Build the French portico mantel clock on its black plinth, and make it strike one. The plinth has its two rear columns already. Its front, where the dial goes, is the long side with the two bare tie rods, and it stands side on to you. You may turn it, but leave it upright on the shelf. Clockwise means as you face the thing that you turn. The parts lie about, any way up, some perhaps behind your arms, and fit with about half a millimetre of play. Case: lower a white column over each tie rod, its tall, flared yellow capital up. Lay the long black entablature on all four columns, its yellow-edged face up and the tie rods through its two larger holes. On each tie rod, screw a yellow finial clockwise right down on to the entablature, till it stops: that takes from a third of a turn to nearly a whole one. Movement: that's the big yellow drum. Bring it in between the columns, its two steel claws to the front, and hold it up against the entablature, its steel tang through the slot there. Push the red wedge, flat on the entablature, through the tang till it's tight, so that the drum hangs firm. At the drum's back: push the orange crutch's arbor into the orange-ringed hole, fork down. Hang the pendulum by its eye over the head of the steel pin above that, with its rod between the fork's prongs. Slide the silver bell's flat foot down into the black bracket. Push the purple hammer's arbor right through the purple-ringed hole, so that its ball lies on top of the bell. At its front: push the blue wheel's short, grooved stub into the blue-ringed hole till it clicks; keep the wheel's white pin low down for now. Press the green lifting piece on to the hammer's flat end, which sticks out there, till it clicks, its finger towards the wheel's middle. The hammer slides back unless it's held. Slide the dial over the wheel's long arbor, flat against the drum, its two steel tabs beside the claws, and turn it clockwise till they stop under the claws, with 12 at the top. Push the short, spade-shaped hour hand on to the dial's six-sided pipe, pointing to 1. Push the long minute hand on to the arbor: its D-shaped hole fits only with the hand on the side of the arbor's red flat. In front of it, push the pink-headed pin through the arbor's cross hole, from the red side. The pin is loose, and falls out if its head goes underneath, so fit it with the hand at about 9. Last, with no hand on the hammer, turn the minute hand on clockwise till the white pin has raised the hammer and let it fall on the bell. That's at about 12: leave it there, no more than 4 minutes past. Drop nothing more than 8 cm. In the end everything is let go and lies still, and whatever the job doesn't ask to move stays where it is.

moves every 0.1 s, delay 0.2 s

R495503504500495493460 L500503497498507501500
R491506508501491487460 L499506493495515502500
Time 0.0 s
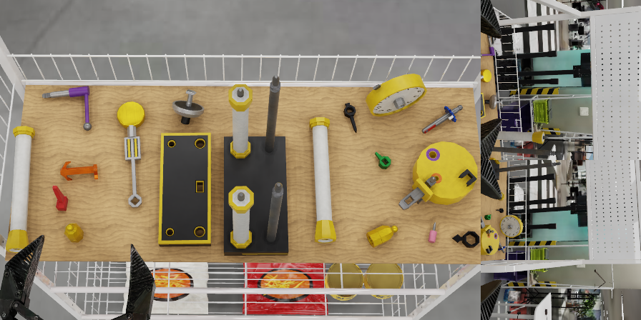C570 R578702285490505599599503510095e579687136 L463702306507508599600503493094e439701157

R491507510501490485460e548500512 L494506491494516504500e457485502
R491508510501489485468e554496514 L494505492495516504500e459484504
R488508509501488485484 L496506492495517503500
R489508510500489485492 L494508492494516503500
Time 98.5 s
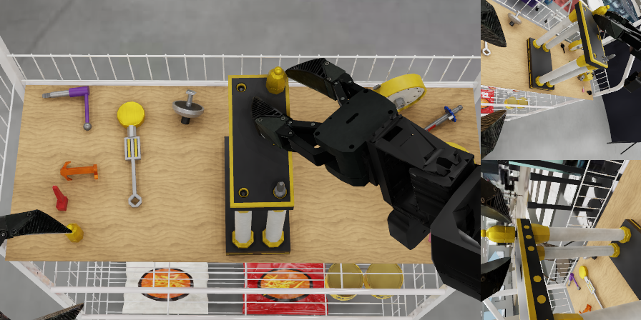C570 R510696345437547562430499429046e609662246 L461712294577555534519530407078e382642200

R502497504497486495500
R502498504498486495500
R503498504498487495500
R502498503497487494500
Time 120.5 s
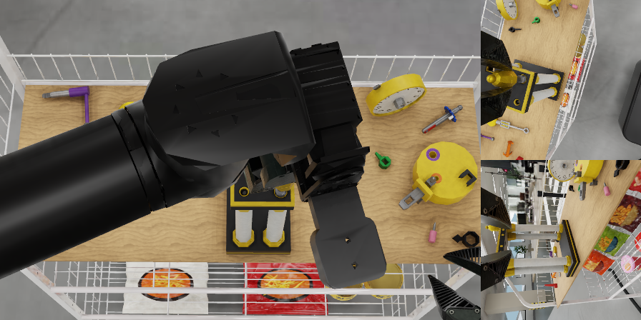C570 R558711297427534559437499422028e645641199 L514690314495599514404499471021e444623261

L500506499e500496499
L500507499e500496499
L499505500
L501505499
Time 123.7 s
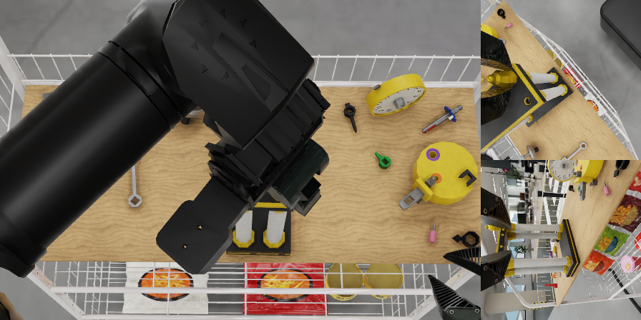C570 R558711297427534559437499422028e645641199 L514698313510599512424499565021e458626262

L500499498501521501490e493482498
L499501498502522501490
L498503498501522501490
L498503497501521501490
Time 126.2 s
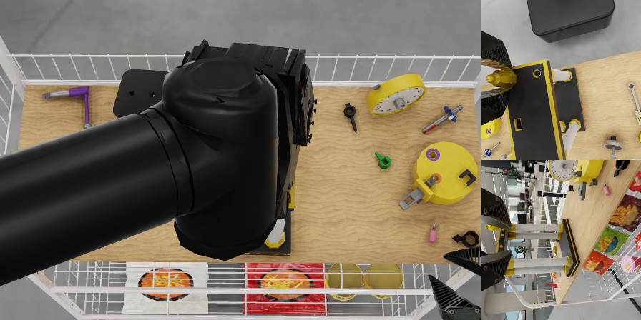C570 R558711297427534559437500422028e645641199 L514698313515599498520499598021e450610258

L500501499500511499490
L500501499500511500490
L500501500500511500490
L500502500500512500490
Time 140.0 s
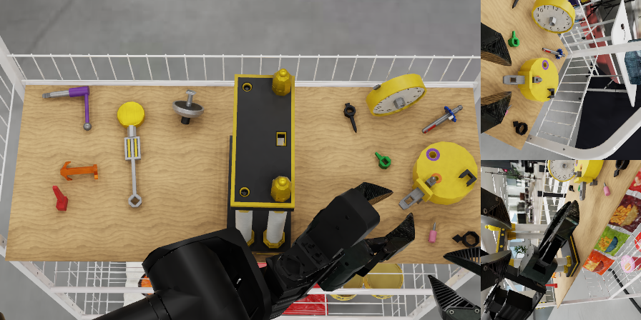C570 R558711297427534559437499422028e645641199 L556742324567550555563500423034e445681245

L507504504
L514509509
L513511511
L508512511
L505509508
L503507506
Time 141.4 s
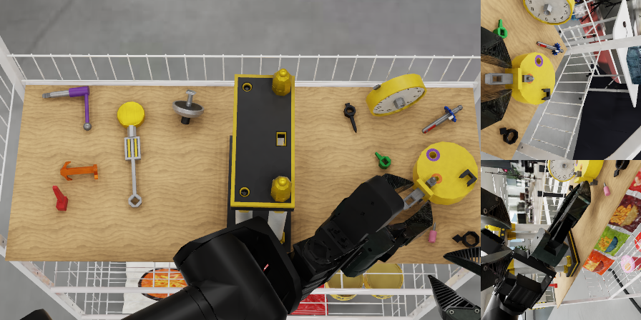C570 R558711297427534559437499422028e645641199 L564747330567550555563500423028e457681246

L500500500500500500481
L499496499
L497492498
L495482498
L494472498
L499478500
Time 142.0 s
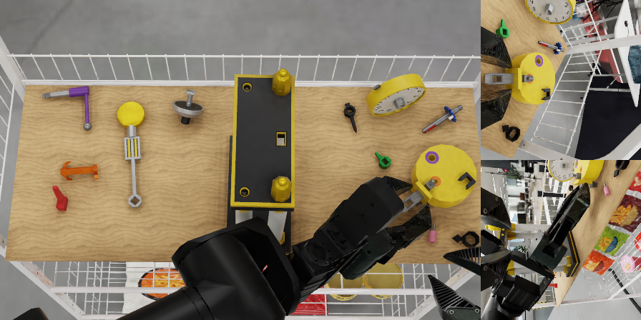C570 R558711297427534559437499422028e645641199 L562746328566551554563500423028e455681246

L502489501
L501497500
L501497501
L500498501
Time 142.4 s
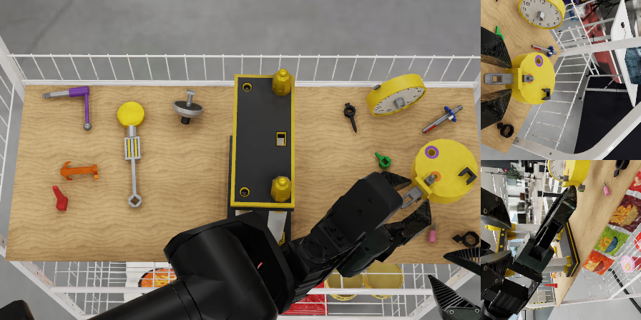C570 R558711297427534559437499422028e645641199 L562740328567551555563500423028e451679247

L500498501
L500498501
L500498501
L500498501
L500498501
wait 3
R500505500
R500511500
R501515500
R502515500
R501511500
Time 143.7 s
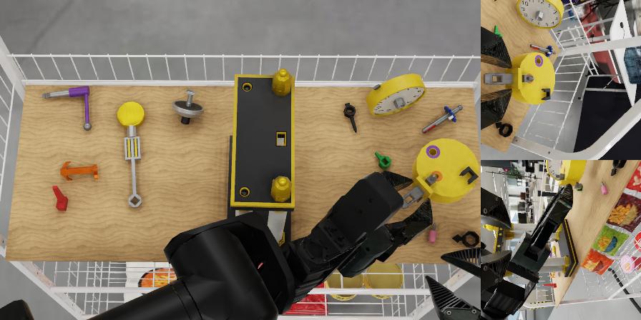C570 R558713297427534559437500422028e644643200 L562740328567550555563500423028e451679247

R501509499
R501506500
R501505500
R501503500
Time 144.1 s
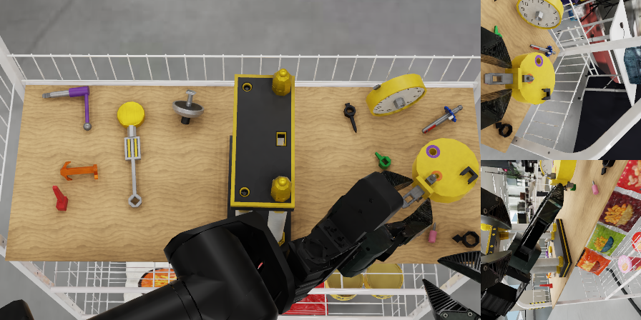C570 R558717297427534559437499422028e644645201 L562739328567550555563500423028e451679247

R501503499
R500502499500500499507
R500501500500500499507
R500500500500500500505
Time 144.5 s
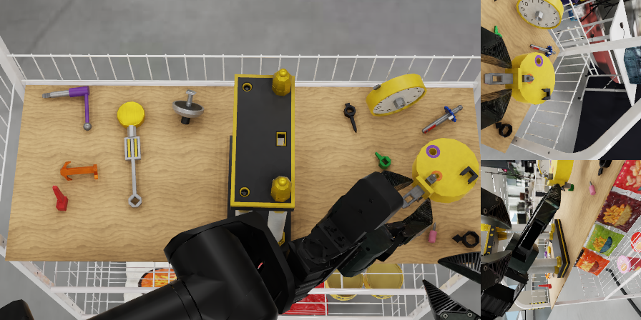C570 R558718297427534559437500422029e644645202 L562739328567550555563500423028e451679247

hold
hold
hold
hold
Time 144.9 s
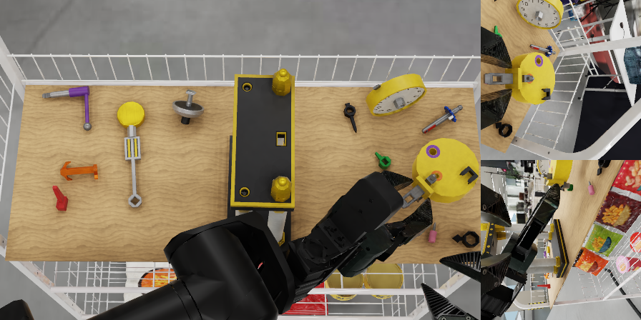C570 R558718297427534559437500422035e644645202 L562739328567550555563500423028e451679247

R502500501
R503500503
R503500502500500500466
R501499501500500500466
R500499501500500500476
R500499501500500500495
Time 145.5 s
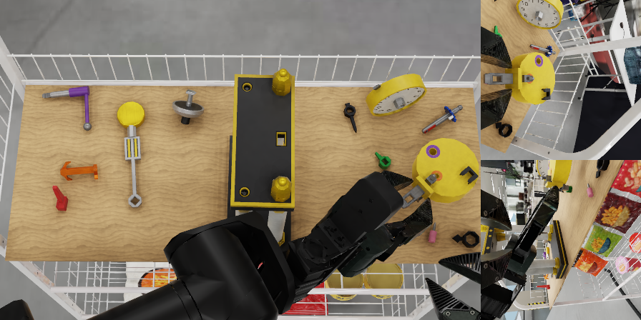C570 R559719297427534559437500422015e644645202 L562739328567550555563500423028e451679247

hold
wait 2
R500495500
R500490500
R496482498
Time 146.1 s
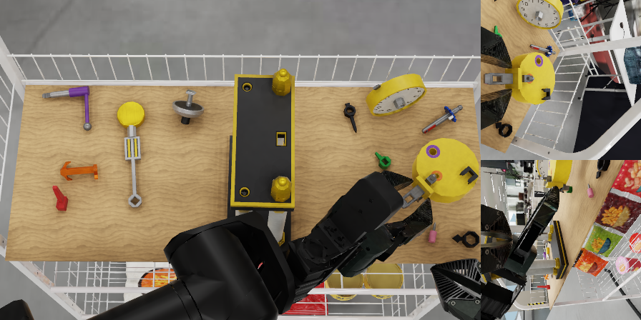C570 R559718297427535559437500422000e644645202 L562739328567550555563500423028e451679247

R493476495
R495483497
R498494500
hold
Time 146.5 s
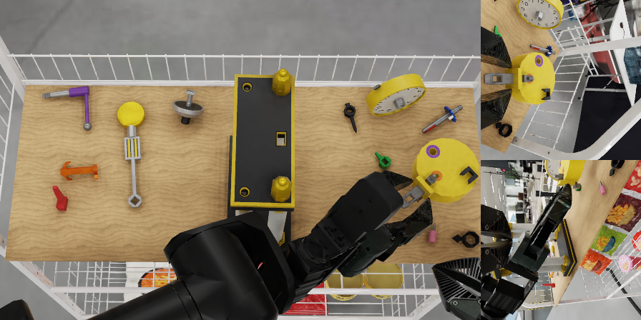C570 R558712296427535559437499422000e645642199 L562739328567550555563500423028e451679247

hold
L500506500
L500511500
L500516498
L501516497
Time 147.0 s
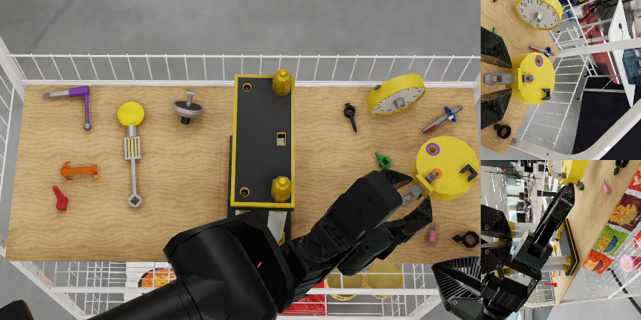C570 R557711296427535559437500422000e645641199 L561740329567550555564500423028e451680247

L501513498
L500511498
L501508498
L501506498
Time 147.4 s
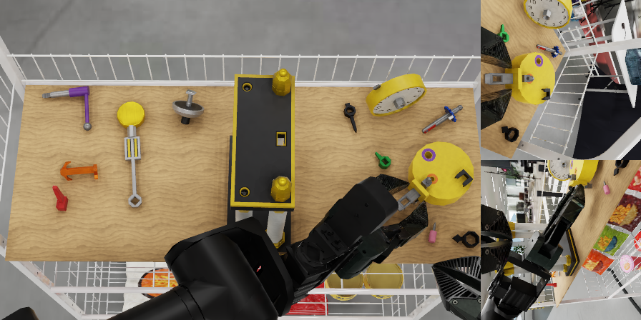C570 R558711296427534559437500422000e645641199 L561745329567550555564500423028e453681246

L502505497
L501504497
L501503497499500500514
L501503498499500500508
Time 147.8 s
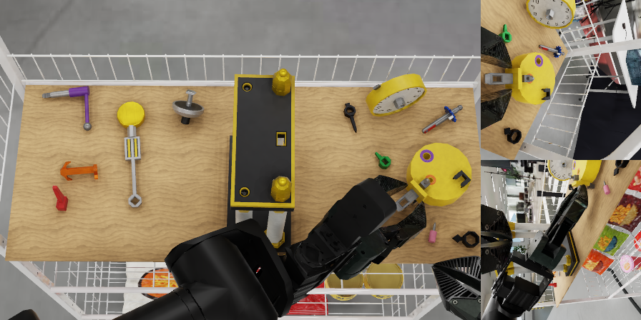C570 R558711296427534559437500422000e645641199 L561746329567550555564500423028e454681246

L501503498500501500506
L501504497
L499505497
L499505497
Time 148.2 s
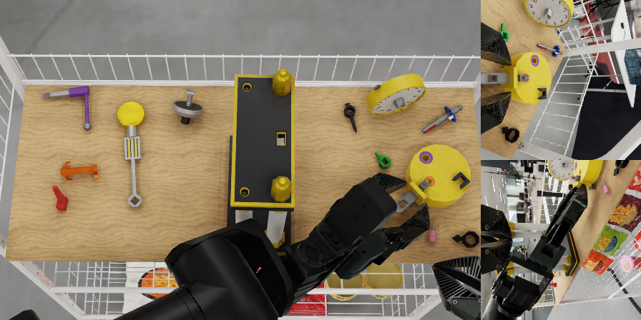C570 R558711296427534559437500422000e645641199 L562745329567549555563500423035e454682246

L501506499
L502506500
L502504499499500501465
L500504499499500501465
L500504498499500501473
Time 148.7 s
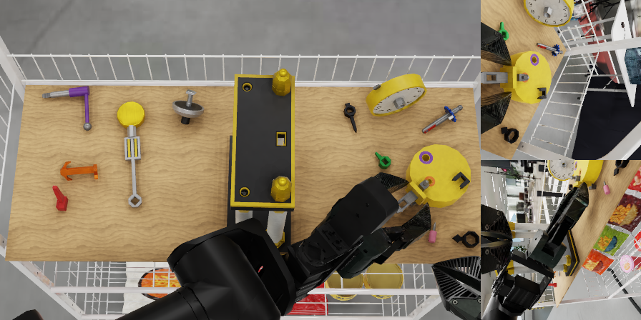C570 R558711296427534559437500422000e645641199 L562746329567549555563500423031e455681246

L500504498499500501473
L500505498500500501473
L499500498
L499495498
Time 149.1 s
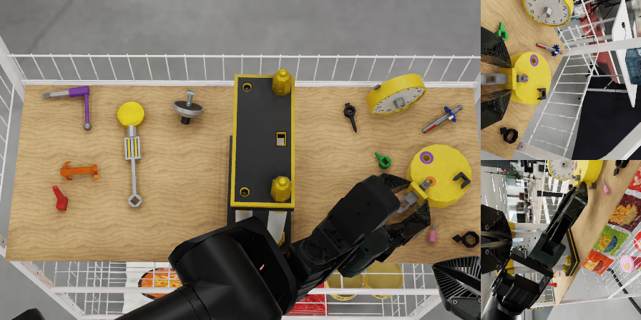C570 R558711296427534559437500422000e645641199 L563746329567550555564500423028e455681246

L497486496
L495477494
L498483496
L502494497
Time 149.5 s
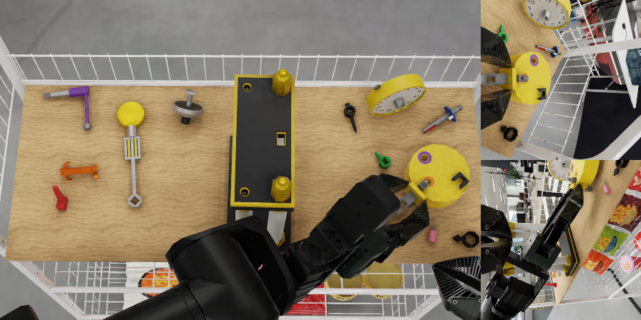C570 R558711296427534559437500422000e645641199 L561742328566551555564500423028e452680247

L501501498
L500502498
L500502498
L500502498
L500502498
L500502498
L500502499
L500502499
L500502499
L500502499
L500502499
L500502499
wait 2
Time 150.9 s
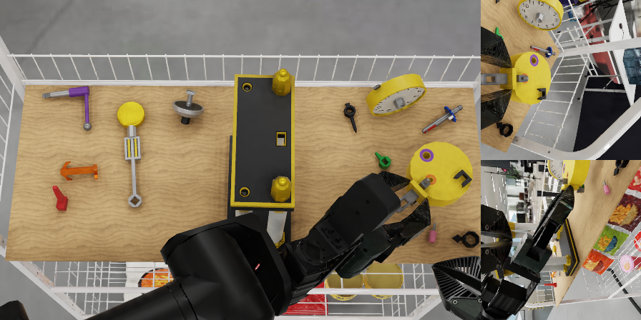C570 R557711296427534559437500422000e645641199 L561739328567550555564500423028e449679247

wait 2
R500500499500500500540 L498494486495498496490
R500500499500500500540 L496488473491496491490
R500500500500500500540 L496487475493496492490
R501500500500500500540 L498486474493496492490
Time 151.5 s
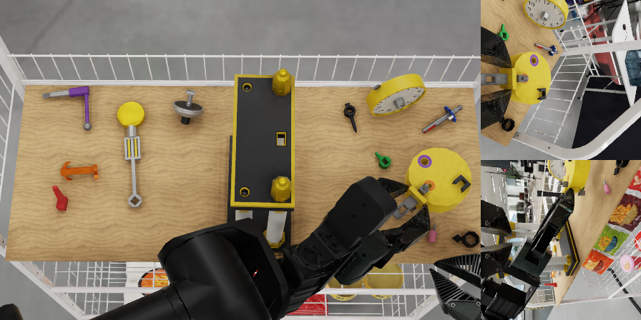C570 R557711296427534559437500422017e645641199 L560738324567550554565494425028e447681246

R501500500500500500540 L497483470491496490490
R501500500500500500540 L496486475493497492490
R500500506500503506530 L497485476493496491490
R500499512500506513518 L496483471492495489490
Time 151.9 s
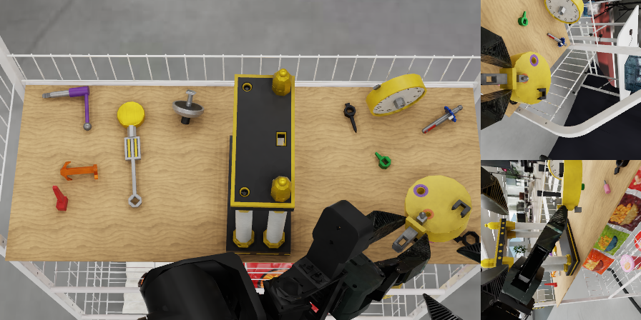C570 R557711296427534559437500422070e644642199 L558734313570548553568477431028e438685240

R501505509500505510508 L496488475493497492490
R501506508497505510500 L497488482492496491490
R500504510495506514500 L495486486490494489490e490513479
R498506507492506514500 L493492492488494488490
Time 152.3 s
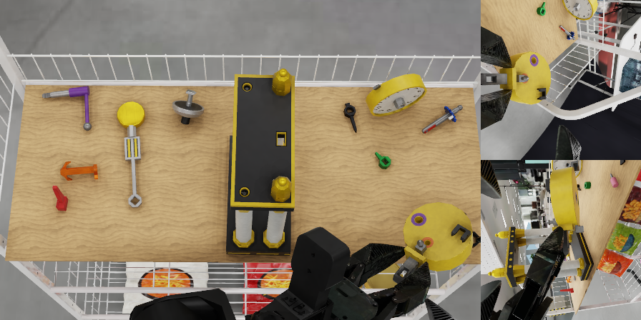C570 R557710300427523564433489427095e643646202 L557729303573545552568461438028e433689234

R498509504488507512500 L493495501488493487490
R497506502487506511500 L491496508489493487490
R495505501487506512500 L492499508488493488490
R495504502487506512500 L491499509488493489490
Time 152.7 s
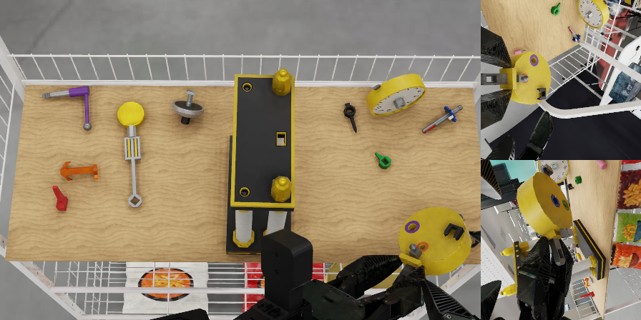C570 R556711304430519569430466437095e642649204 L555725300576540552564439453028e430693227

R494505501487506512500 L493497508489493488490
R495504502488506512500 L493497508489493487490
R495504502487505512500 L493498507488494487490
R495504502487505512500 L493497507489493488490
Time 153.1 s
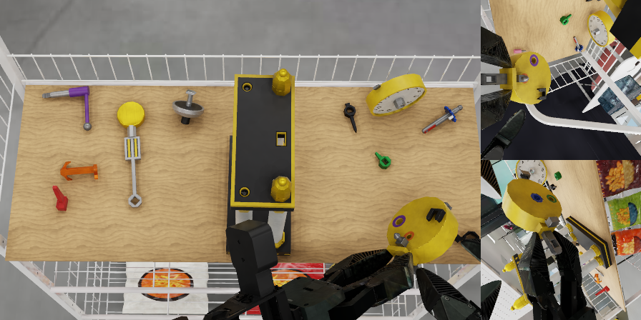C570 R555713305433521572432443454095e642650205 L552725303577535553555422471028e430696222

R495502504488506512500 L493496508489493488490
R494502503488506512500 L494497506488494487490
R495503503488506512500 L493497508489493488490
R495503503488506512500 L493497507489493488490
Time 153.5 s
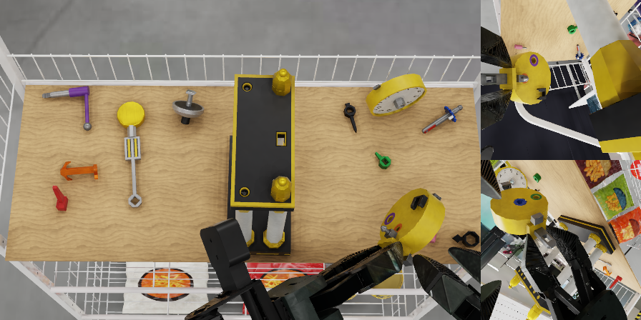C570 R554715307436524573441424474095e641651206 L549724306578530555541409491028e431699217

R495503503488506512500 L494496506488494487490
R495503503488506512500 L493497508488494487490
R495503503487506512500 L493496508489493488490
R496503504487506512500 L493497507489493488490e509508486
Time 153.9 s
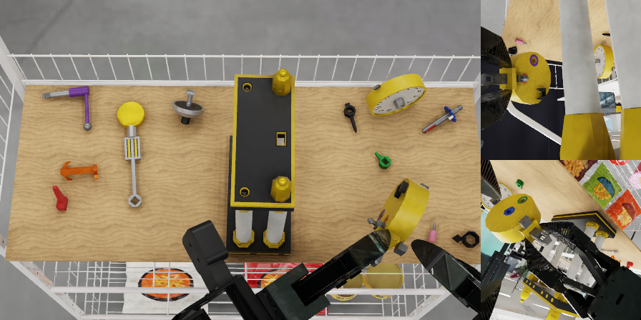C570 R552717308439527574454411495095e641652207 L546724308578525558523403511028e432701213

R496502504488506512500 L494496506489494487490
R499503505489507512500e498507499 L493497507489493487490
R502504506490508512500e498508499 L492497508489493488490
R506508507489509512500 L496497504493496493490
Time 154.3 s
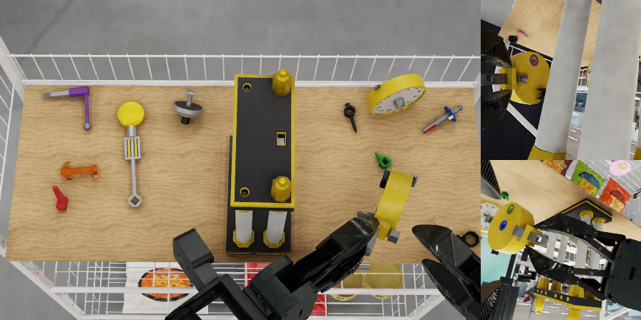C570 R551719310441531575472406517095e640653209 L544723311576521561503404528028e435704209

R507508508490509512500 L498498502
R504504506495505507500 L501497500
R500504505498502502500 L502496499
R498504506 L501496499e495497505
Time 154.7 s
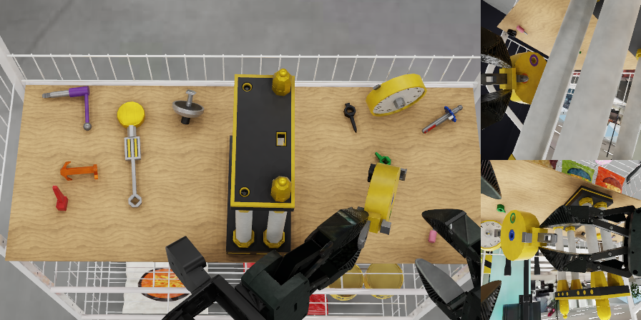C570 R553721313445533577491406534095e639656209 L542723313574520564494407536028e437705206

R498504507499501501500 L501497499e494497505
R499503508499501502500 L501496500
R499503507499501501500 L501496500
R499503507499501501500 L500496500
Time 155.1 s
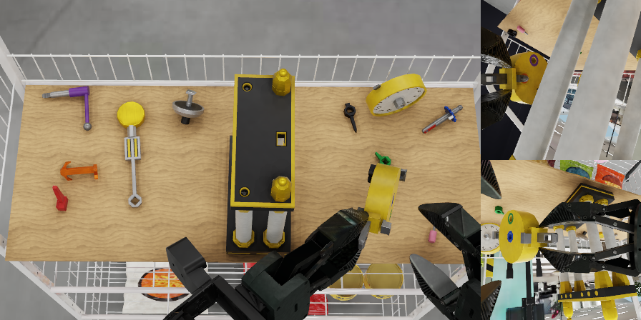C570 R551722315445534577494407536095e638658210 L542723312574520564494407536028e436704207

R499502505 L500496500
R501501503 L501496500
L501497500
L501497500
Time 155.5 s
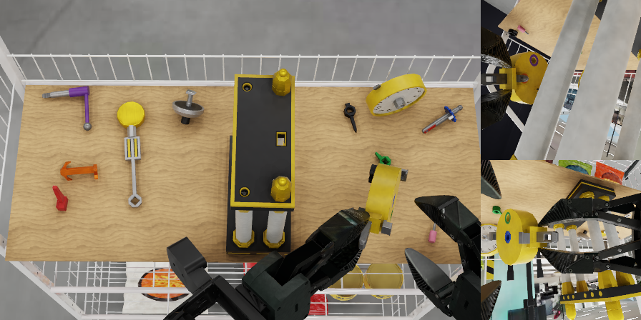C570 R551723317445534577495407537095e637659212 L542723312574520564494407536028e436704207

L501497500
L500496500
L500497500
L500497500
L500497500
L500498500
L500498500
L500498500
L500498500
L500498500
L500498500
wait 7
R495504507
R492506513499500500500
R493505511
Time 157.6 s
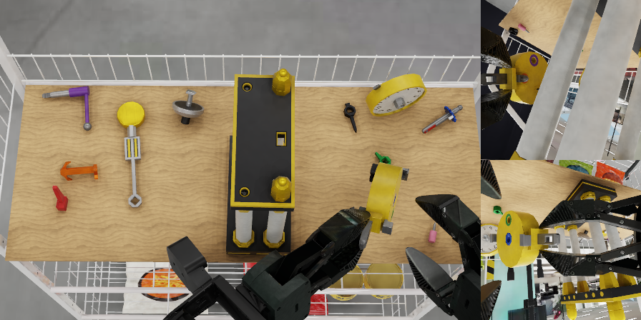C570 R551724318446534577495407537095e637660212 L542722312575519564493407536028e436704207

R496503510
R495504509
R496503508
R498502505
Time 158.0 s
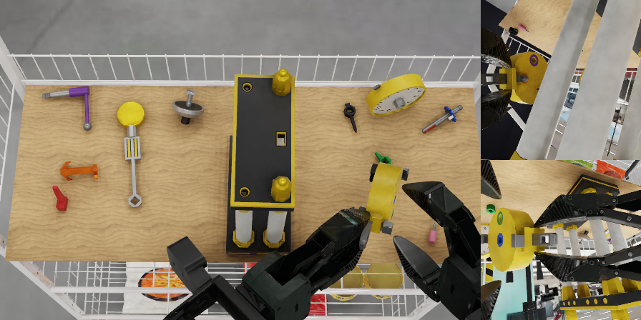C570 R547726322446534577495408538095e634663216 L542722312575519564493407536028e436704207

R498502504
R496502505
R497502504
R499502503
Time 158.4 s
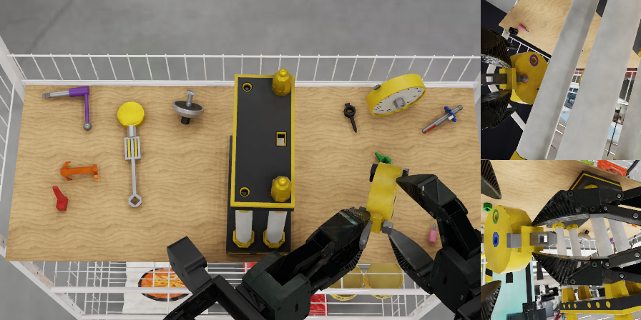C570 R546727324446534577495408538095e633665217 L542722312575519564493407536028e436704207

R499502503
R498501502
R499501501
R499501501500500500460
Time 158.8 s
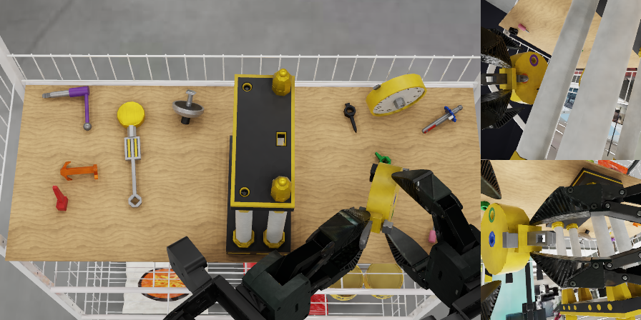C570 R545727326446534577495408538095e631666219 L542722312575519564493407536028e436704207

R500501500500500500460
R500501499500499500460
R500500500500500500460
R501500500500500500460
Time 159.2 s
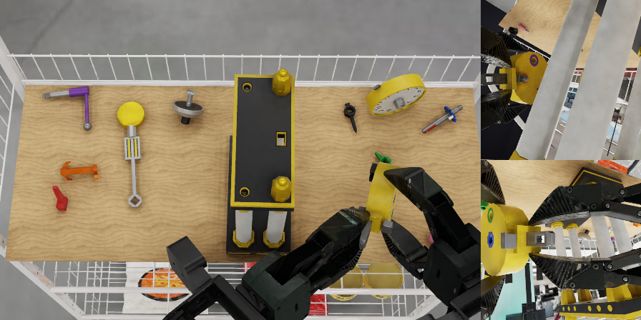C570 R545728326445534576495408538082e631666219 L542722312575519564493407536028e436704207

R501500500500500500460
R500500499
R501500499
R501501499
R501501500
L500501500500500500514
R501501499 L500500500500500500509
R500500499 L500500500500500500507
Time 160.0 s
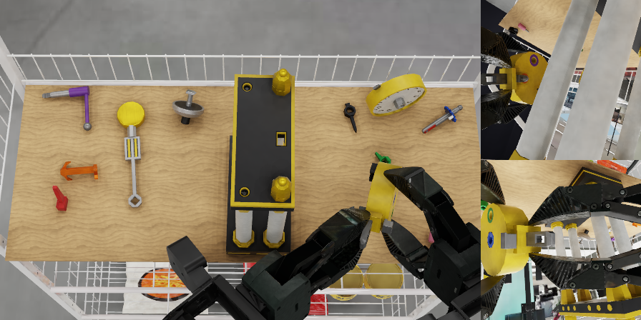C570 R545728326445534576495408538082e631666219 L542722312575519564493407536028e436704207

R500500499
L500502501
L500502501
L500503500
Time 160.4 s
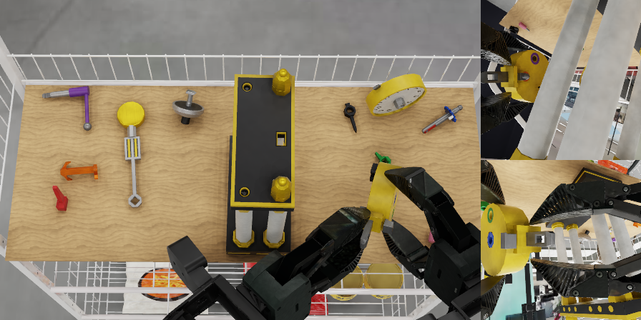C570 R545728326445535576495408538082e631666219 L542721312575518564493407535036e435704207

L497502497
L494501495
L488500492
L485500490
L487500490
L490500492
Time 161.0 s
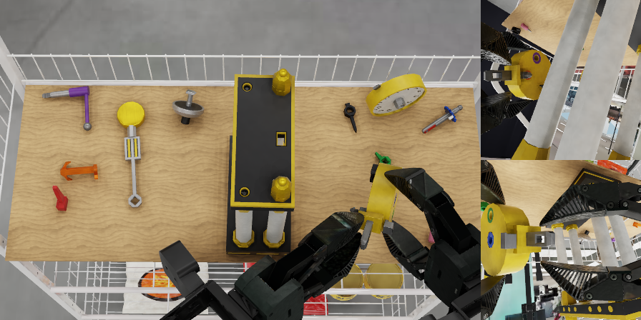C570 R545728326445534576495408538082e631666219 L539720310575518564493407535036e433704205

L492500494
L493502495
L494502495
L493501495
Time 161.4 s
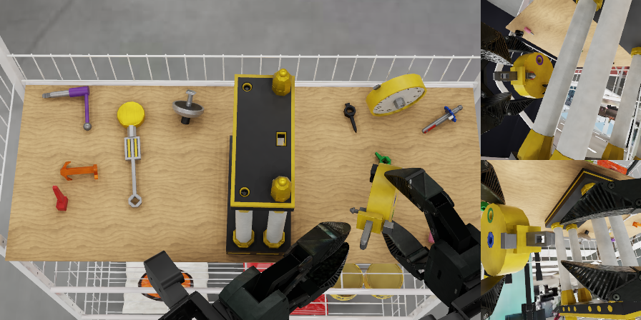C570 R545728326445534576495408538082e631666219 L536720307575518564493407535036e429703202

L493501495
L493502496
L496502497
L498502499
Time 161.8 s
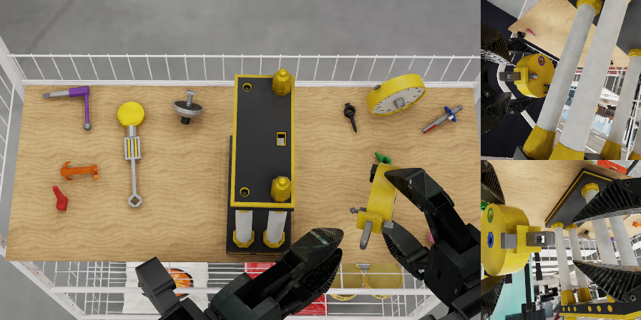C570 R545728326445534576495408538082e631666219 L533719305575518564493407535036e427703200

L499502500
L499503500
L499503500
L499503500
L499503500
L499503500
L499502500
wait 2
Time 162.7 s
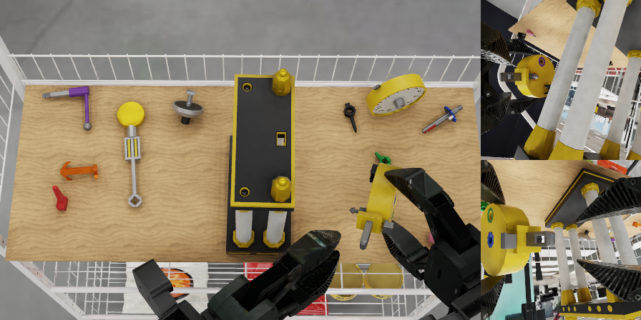C570 R545728326445534576495408538082e631666219 L533719305575519564493407535036e426702199

hold
R497501501493499502490 L484499498494498496500
R493501502486498504490 L470497497488496492500
R496495506491499503490 L477497499492497495500
R496495507491499504490 L478494498492497495500
R493501504485498505490 L471494496488496492500
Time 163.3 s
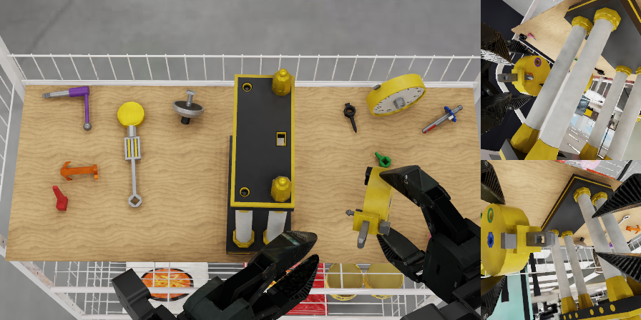C570 R543729325443542571497413549082e631665220 L526719304574520564486412545036e422701196

R496496506491499503490 L477496498492497495500
R496495506491499503490 L478495498492497494500
R493500503486499505490 L471494496488496491500
R496496506492500504490 L476497498492497495500
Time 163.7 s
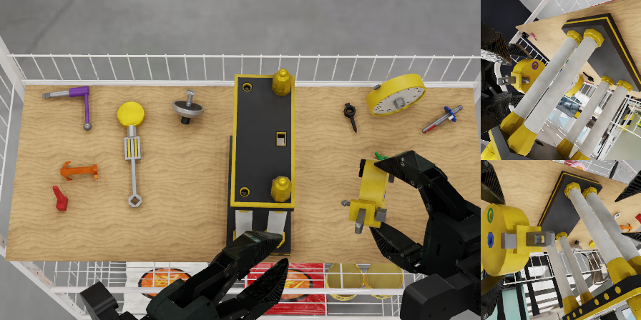C570 R541729326439551561500423564082e630664223 L516718302573522564475421556036e418699191

R496497506491499503490 L477495498492497495500e499499484
R493500503485498504490 L471494497488496492500e501500478
R495496506491499504490 L477495499492496494500
R496497506491499504490 L477495499492496494500
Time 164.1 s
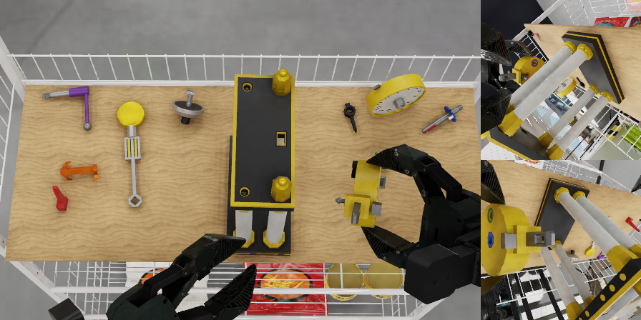C570 R539730326436558550502436577082e627664227 L505717301573525564465434566036e415698185

R494500503485498505490 L471494496488496492500
R495496506491499503490 L477496499493497496500e515507481
R497496507491500503490 L477495499493497495500e525512480
R493499503485498505490 L470494497487495490500
